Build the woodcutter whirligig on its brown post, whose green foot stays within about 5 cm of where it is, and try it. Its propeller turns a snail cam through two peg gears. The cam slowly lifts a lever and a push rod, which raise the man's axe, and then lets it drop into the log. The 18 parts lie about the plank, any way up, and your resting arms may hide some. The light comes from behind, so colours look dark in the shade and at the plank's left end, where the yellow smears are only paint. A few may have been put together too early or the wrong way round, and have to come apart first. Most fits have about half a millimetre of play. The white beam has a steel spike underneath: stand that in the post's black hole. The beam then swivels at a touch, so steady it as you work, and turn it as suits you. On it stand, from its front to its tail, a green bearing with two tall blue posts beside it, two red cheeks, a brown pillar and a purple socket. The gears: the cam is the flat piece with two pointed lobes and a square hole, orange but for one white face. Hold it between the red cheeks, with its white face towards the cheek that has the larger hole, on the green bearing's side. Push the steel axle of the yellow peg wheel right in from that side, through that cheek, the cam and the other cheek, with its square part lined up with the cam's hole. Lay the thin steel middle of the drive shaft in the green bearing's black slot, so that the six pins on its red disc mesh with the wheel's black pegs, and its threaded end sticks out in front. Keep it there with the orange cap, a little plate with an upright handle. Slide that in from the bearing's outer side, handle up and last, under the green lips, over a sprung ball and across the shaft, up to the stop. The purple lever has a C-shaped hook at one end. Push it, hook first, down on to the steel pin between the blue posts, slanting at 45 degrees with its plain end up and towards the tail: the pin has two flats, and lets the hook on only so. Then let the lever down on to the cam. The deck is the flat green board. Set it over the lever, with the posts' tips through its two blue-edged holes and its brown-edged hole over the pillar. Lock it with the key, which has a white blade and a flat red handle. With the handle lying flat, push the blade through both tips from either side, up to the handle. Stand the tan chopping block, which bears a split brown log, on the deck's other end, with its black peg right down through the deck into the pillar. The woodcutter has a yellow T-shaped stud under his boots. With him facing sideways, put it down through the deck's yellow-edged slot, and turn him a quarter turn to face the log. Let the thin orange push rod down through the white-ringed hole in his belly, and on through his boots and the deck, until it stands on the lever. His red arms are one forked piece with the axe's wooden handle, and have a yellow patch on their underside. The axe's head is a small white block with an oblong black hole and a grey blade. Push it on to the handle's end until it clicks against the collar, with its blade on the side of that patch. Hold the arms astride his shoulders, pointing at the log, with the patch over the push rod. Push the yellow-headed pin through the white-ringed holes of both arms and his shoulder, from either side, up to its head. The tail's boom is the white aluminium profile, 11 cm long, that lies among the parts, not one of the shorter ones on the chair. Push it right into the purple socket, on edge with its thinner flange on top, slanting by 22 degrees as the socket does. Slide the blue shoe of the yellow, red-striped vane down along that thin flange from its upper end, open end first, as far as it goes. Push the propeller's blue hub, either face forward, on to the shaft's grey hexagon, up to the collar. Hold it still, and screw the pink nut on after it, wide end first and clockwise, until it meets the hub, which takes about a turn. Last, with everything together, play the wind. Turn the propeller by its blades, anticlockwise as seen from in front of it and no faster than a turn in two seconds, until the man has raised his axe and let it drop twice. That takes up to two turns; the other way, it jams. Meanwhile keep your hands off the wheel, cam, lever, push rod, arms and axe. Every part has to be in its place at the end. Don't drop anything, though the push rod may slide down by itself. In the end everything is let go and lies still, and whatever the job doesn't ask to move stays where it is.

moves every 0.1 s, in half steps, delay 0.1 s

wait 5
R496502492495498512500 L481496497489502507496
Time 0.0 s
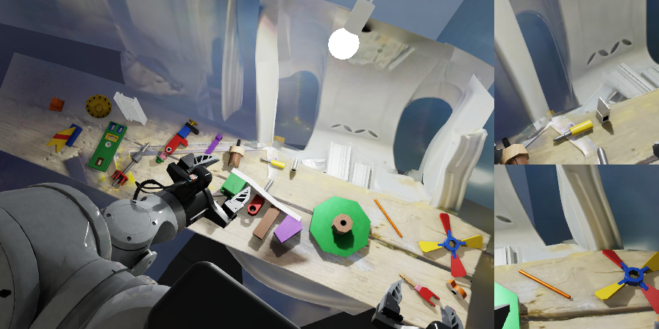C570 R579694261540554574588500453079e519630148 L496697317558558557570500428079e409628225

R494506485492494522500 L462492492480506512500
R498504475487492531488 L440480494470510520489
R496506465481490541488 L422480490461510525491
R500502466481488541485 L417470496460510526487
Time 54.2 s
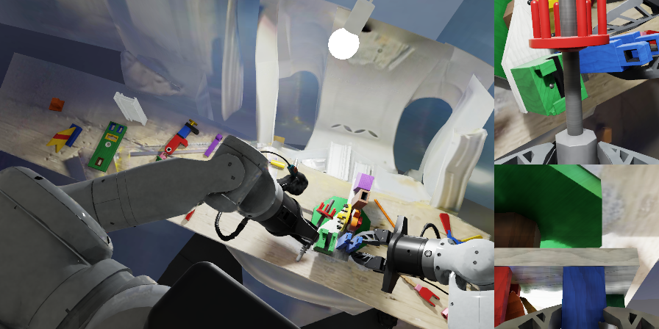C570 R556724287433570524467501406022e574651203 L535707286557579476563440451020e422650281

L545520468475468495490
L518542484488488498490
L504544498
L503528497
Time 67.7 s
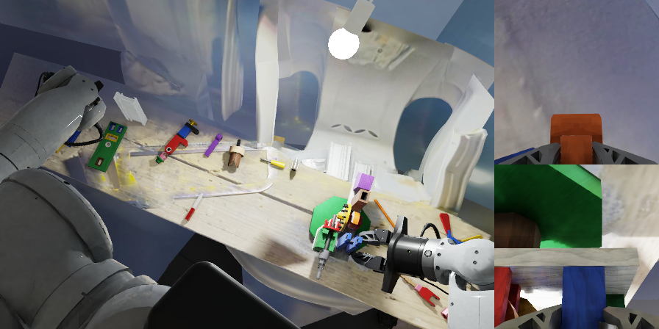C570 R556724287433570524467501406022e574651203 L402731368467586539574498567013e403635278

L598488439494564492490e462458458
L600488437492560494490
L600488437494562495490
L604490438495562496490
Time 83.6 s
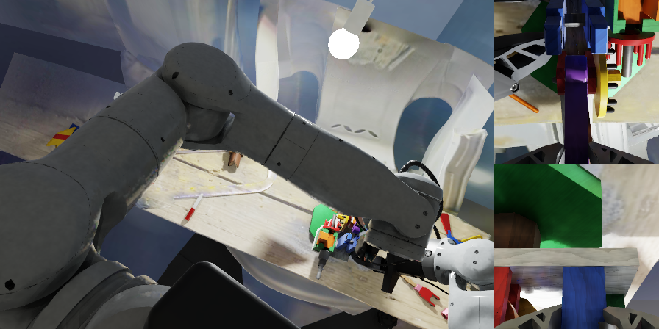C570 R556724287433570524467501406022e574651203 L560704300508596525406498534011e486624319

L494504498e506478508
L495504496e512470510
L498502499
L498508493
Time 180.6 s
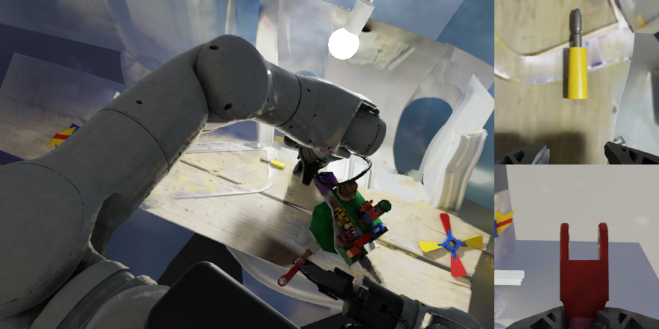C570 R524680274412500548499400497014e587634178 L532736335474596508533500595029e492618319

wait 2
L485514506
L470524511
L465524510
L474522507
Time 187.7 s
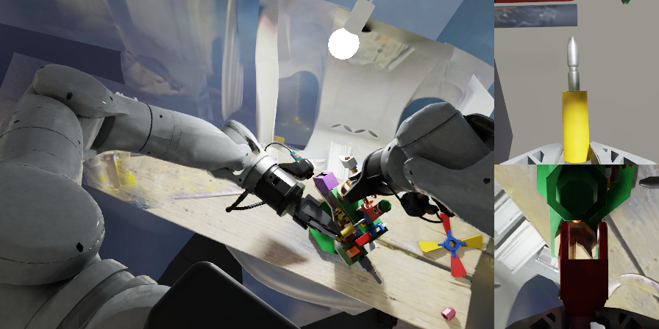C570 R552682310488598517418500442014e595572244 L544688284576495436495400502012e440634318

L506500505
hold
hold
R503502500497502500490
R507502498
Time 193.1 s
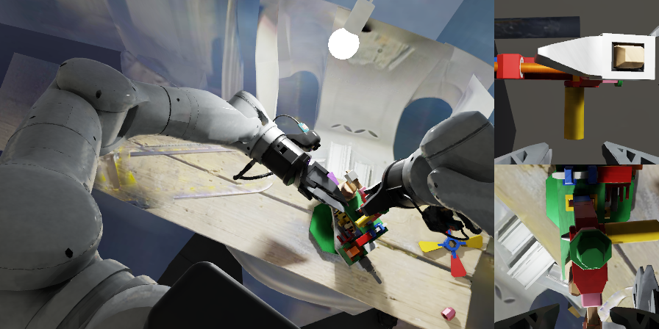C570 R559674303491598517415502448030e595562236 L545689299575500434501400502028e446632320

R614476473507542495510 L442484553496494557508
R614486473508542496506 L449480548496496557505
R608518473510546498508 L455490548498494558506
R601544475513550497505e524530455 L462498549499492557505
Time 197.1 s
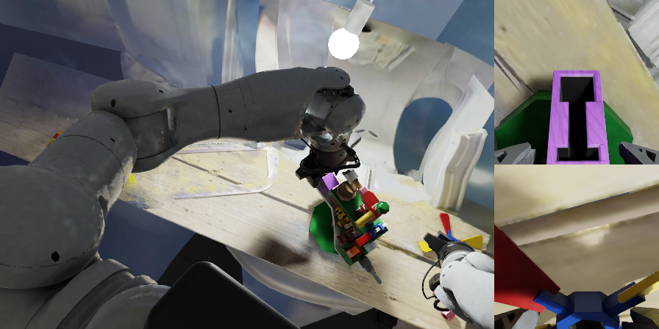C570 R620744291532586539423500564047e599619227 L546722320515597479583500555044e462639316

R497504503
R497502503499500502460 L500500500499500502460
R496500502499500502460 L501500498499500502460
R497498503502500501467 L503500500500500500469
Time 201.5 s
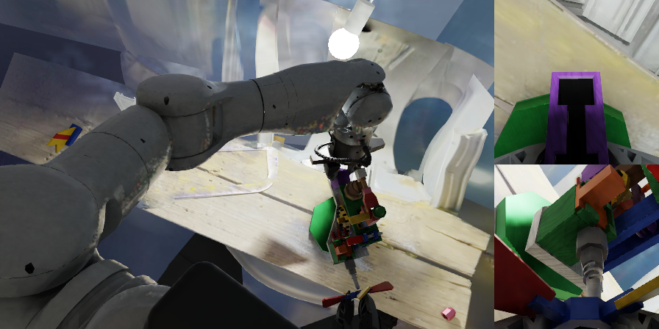C570 R558724263513535593567428518030e586636179 L554722322506597475597500524027e479635315

R505494507497500516490
R508494506
R501498508
R500498513
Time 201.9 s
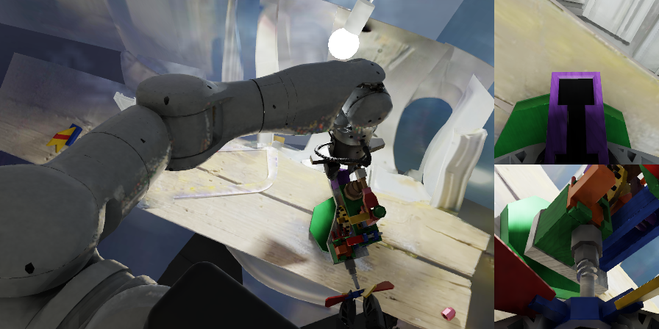C570 R559724264509539592574436520030e589633179 L554722322506597475597500524027e479635315

R500498516
R500498516
R498498514
R498498514
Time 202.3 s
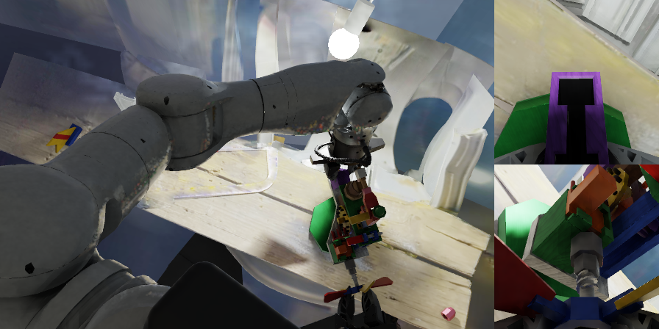C570 R559724266509539592574436520030e588633180 L554722322506597475597500524027e479635315

R498498514
R498496514
R498496514
R500498516
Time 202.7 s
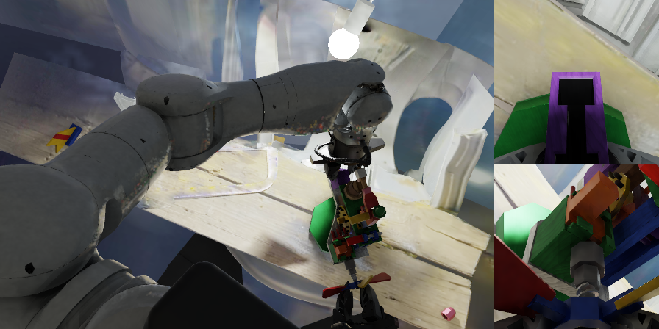C570 R558724268509539592574436520030e588634180 L554722322506597475597500524027e479635315

R500498516
R498498514
R498498514
R500498513
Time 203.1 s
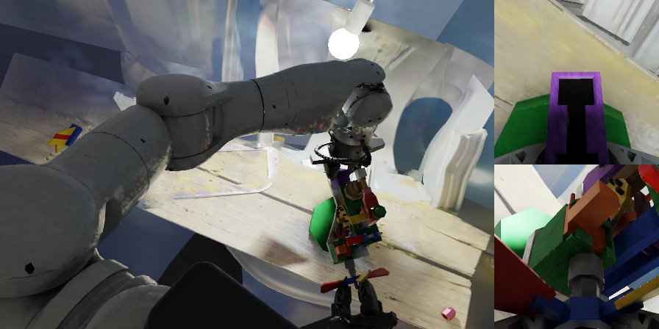C570 R557724271509539592574436520030e588635181 L554722322506597475597500524027e479635315

R500498513
R500498516
R500498516
R498498514
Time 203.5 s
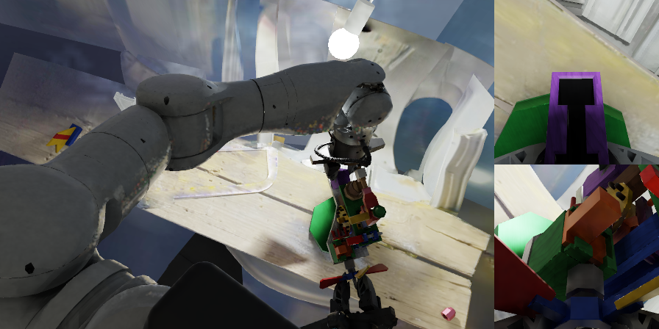C570 R557724273509539592574436520030e588636182 L554722322506597475597500524027e479635315

R498500514
R500500513
R501500508
R500500500
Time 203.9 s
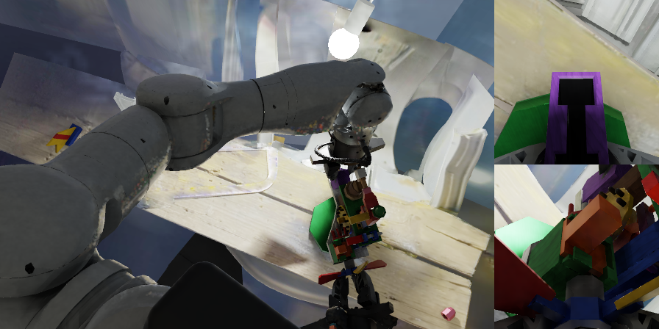C570 R556724275509538592574436520030e587636183 L554722322506597475597500524027e479635315

hold
R500498500
hold
R500500500500500500516 L500500500500502500516
R500500500500500500516 L500500500500502500516
R500500500500500500514 L500500500500500500514
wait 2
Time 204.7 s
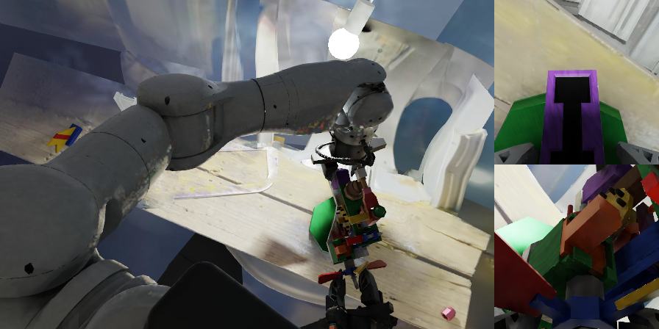C570 R556723275509538592574436520044e587636183 L554722322506597475597500524041e479634315

L496502499
L497502500
R499494486 L497488503
R498488472 L495476506
R495480446496498499500 L494456513
R491476430494496498500 L491442516500502500500
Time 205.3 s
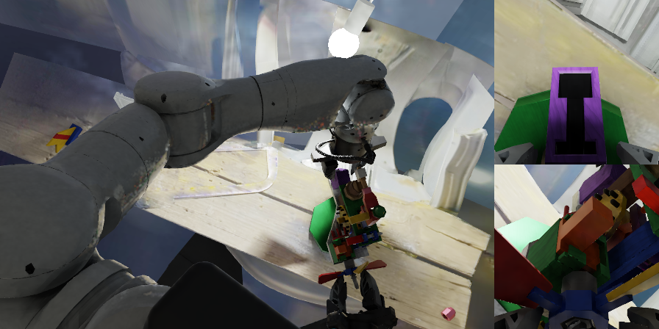C570 R556721271509538592574435520045e589634181 L554719322506597475597500524041e477634317

R497474419480486486500 L463444519502516488492
R502474413465476476500 L435454516501530480492
R541478445462466476500 L412468505504536477489
R572486477464460478500 L415472489503542474493
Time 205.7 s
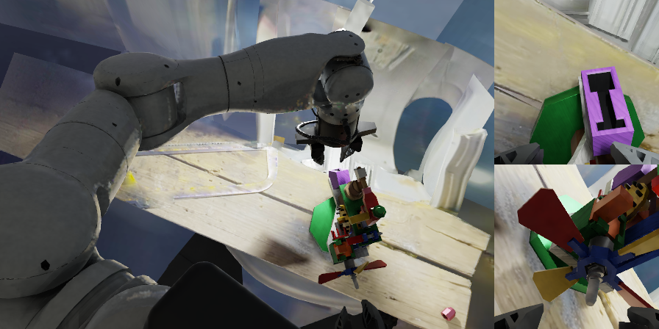C570 R556718256501554584562433541045e594621174 L545709326511596475599491510034e463631321

R607492506468456476496 L426480461505544473492
R615496518468456479500 L441486440508544472495
R626496527471456478500 L461492413510544472494
R627498529471454478500 L471496400510542472500
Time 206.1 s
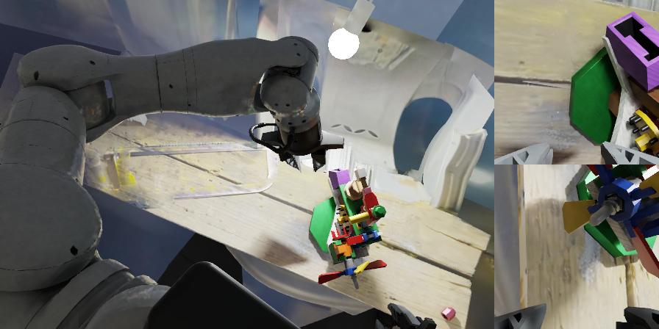C570 R572719253484575564534443575041e599605171 L532705319524594475593471479024e441629322

R627500529471454478500 L479498391509542474500
R628500531471454478500 L481500392509540476500
R623502530471454478500 L483502389509538476500
R622502532471456478500e514542567 L482502391509538476500
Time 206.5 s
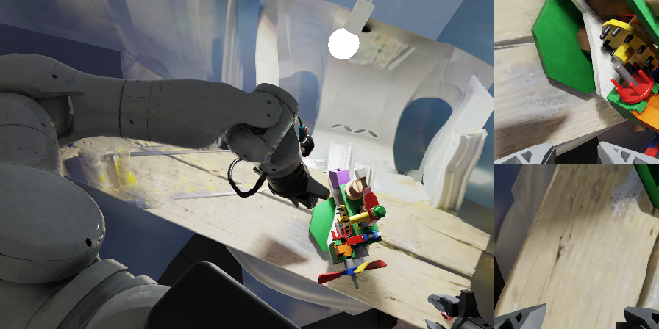C570 R595721255476590536497462592041e602606178 L530704299535590475576457451022e430629318

R610510527470454483500e510548581 L486508392509540476500
R599518525470454486500 L491512393511542475500
R569540514469452490500 L503532406512540473500
R545556509470452496500 L516550422513540475500e506538471
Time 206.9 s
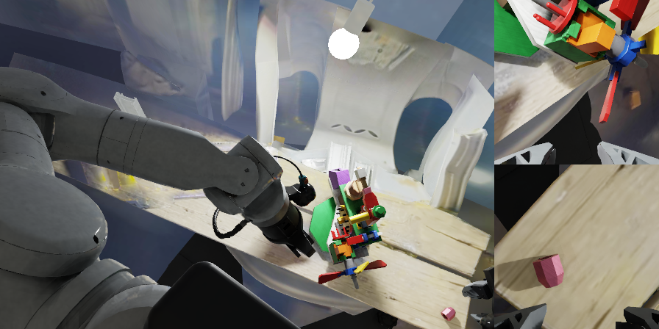C570 R615724258479598506460486591041e604614195 L530706280545585472549451428022e426631314

R514560499476462501500 L518554450510528482500e513538475
R498550499482474503500 L514546470507518488500
R497528495490488502500 L506528492504508495500
R497510500 L500510494
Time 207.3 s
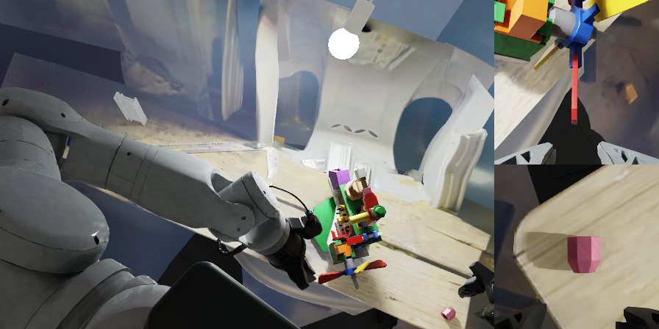C570 R618734259479597486439498579041e601622212 L534714271550581469528451417022e428636310

R502502494
R501502496
R501502496
R501502496
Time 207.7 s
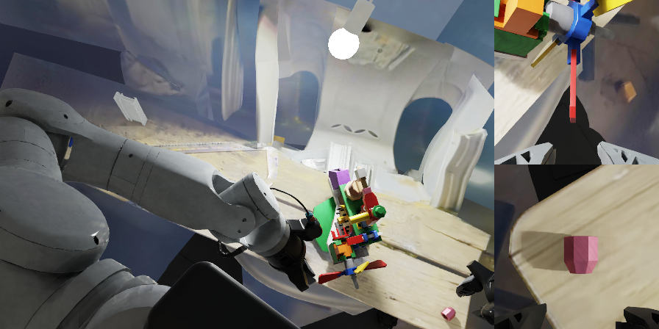C570 R618735259479597486438499579041e600623213 L534715270550581469527451417022e428637310

R498502496
R498502496
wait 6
R486514488 L519510503
R473524480 L534518503501500498500
R474522478 L533516504
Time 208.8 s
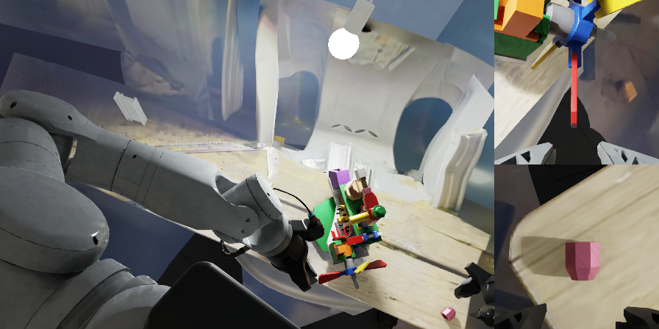C570 R617737257480597486439499579041e600623213 L536716270550581469527451417022e430638310

R480520483 L524518502501502498500
R485520490 L520518501
R485520490500502500500e502496504 L516518500
R488516493e504492508 L513514500
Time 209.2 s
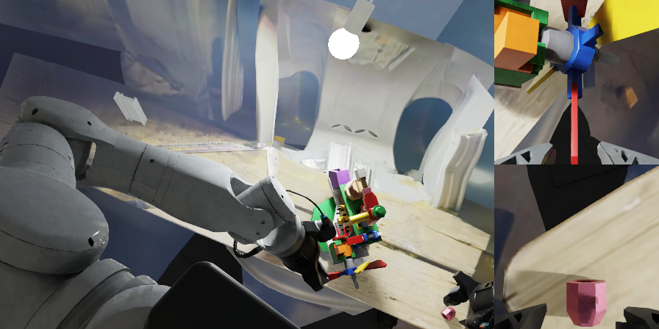C570 R613741254479597485439499579041e600624210 L541719271551580469526451417022e435641310

R498506496 L506508500
R499504502 L504506498
R499508504 L505510497
R499512502 L507512495
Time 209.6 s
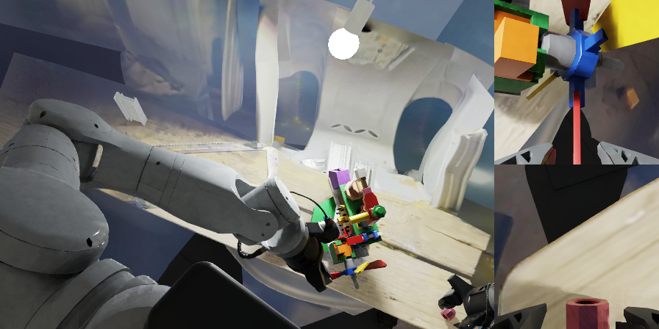C570 R612743253479597486439499580041e600624211 L542721270551581469526451417022e437642309

R497514497 L505512497
R497514497 L505512497
R498508499e501494514 L504508498
Re503492513 L501504498
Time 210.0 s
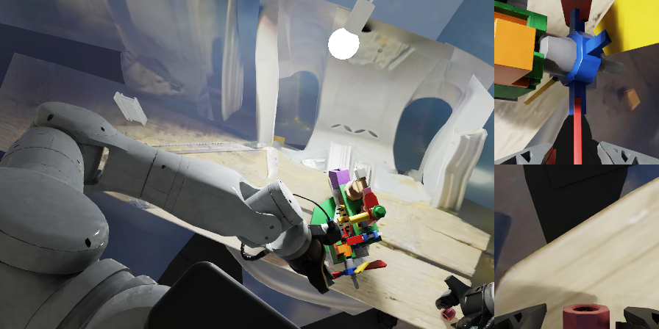C570 R611746252479597486440499580041e599625212 L544723270551581469526452417022e438643309

R507498504
R505498507501500498460 L500502500498500499478
R502498504500500500460 L500502500498500499478
R502498504500498500474 L497502500500500500490
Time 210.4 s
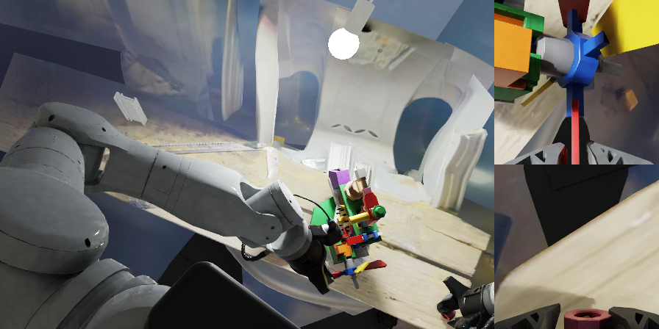C570 R611746252479597485439499580024e599624214 L544723270551580468526451417007e439643308

R502498504500498500480
R502498504501500498480
R502498504501500498480
R502498504
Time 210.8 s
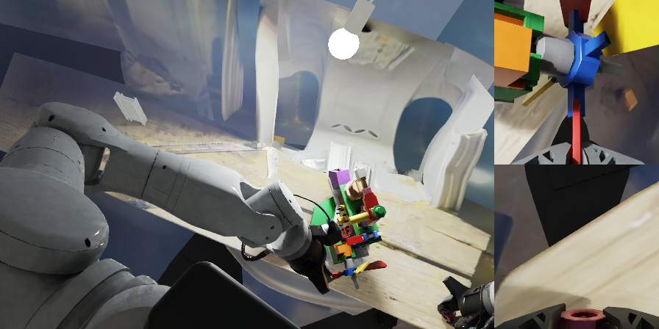C570 R611746252480597485439499579022e599624214 L544723270551580468526451417003e439643308

R502498504
R502498504
R502498504
R502498504
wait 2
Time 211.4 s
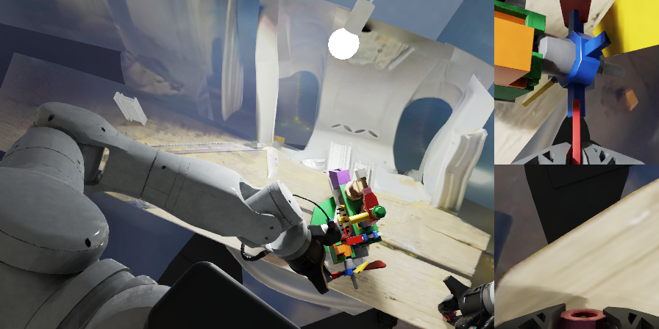C570 R611746253480597485439499579022e600624213 L544723270551580468526451417003e438643308

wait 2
R500484500
R501468498
R487448503499518502490
R474436507499534502490
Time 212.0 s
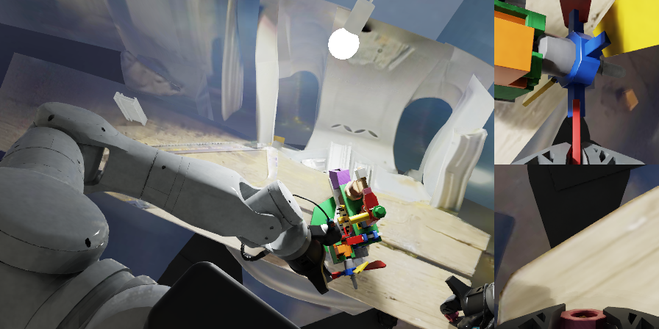C570 R610742252479597485441500581022e601622211 L544723270551580468526451417003e438643308

R455452510499548502490
R445474509497560500490
R436486504493562502490
R435488500492562504490
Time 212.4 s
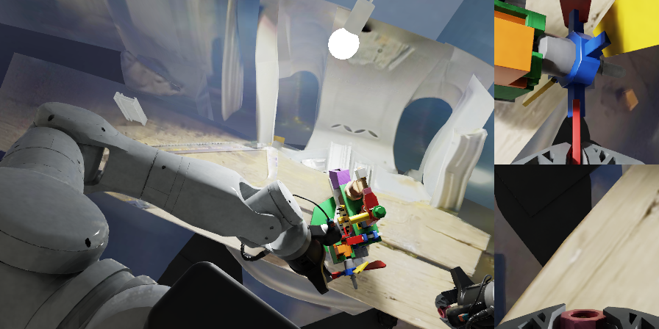C570 R602733254475596491475502597022e604617203 L544723270551580468526451417003e438643308

R436488501493564505490
R436486501492564506490
R438488500491562508490
R436488501491562508490
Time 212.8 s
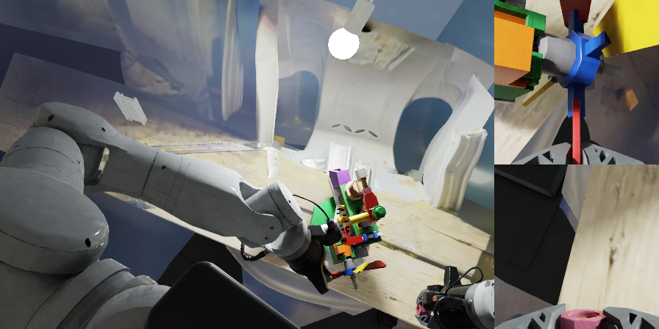C570 R589731255470595499522508597022e603616197 L544723270551580468526451417003e438643308

R436488501488562508490
R436486501489562509490
R436486501488562511490e486516464
R437488497487560513490e484518463
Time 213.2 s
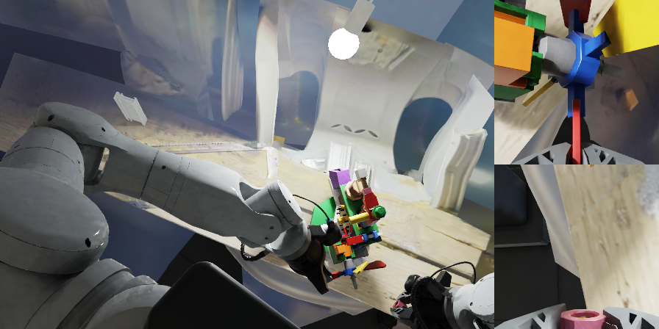C570 R577728257466594507563517576022e602617192 L544723270551580468526451417003e438643308

R433488502487560515490
R436488499487560515490
R438490508487556515490
R440492515487550513490
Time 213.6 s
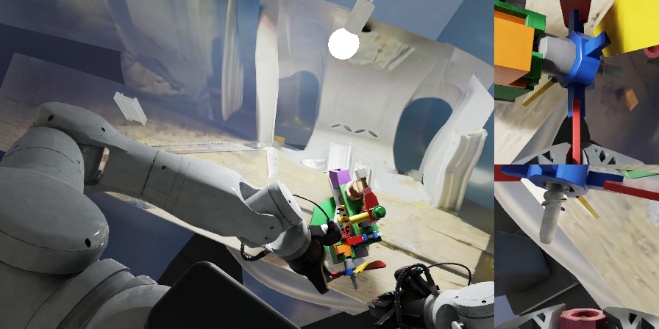C570 R565725258462591515587530539022e599621186 L544723270551580468526451417003e438643308

R459494521494528508490
R476496519499506504490
R495500512
R500500506
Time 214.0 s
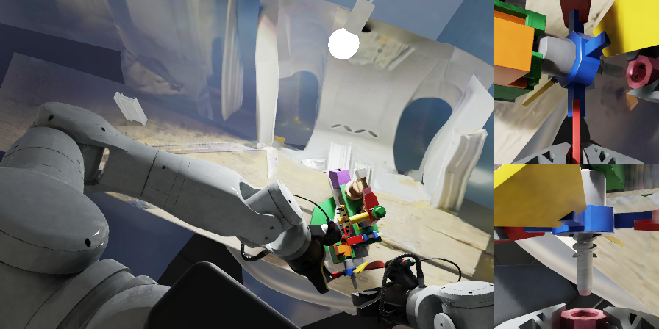C570 R558724262460590518591536523022e597624185 L544723270551580468526451417003e438643308

hold
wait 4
R499504502
R499506504498502499490
R498504506
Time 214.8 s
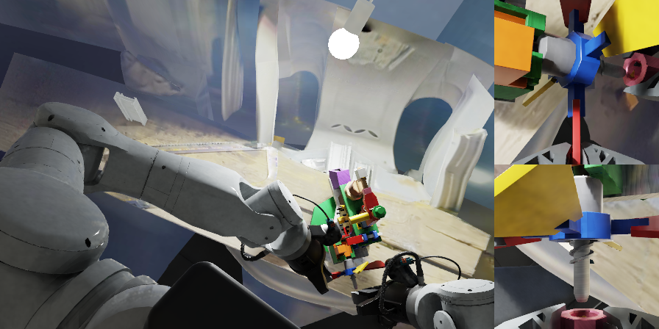C570 R558725262461590518591535522022e597625186 L544723270551580468526451417003e438643308

R495502506
R496502507
R497500510
R497500513e507496516
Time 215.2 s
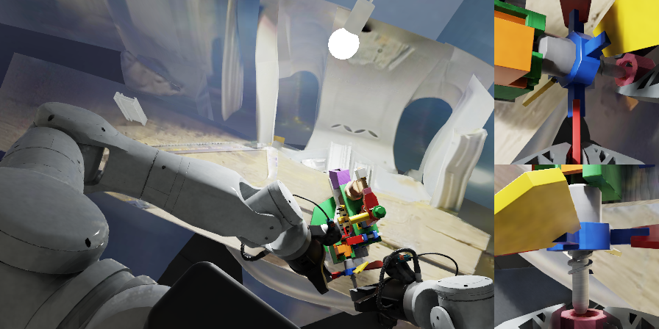C570 R558725264461590517591535522022e597626187 L544723270551580468526451417003e438643308

R496500515e509494518
R497500513
R497500513
R497500513
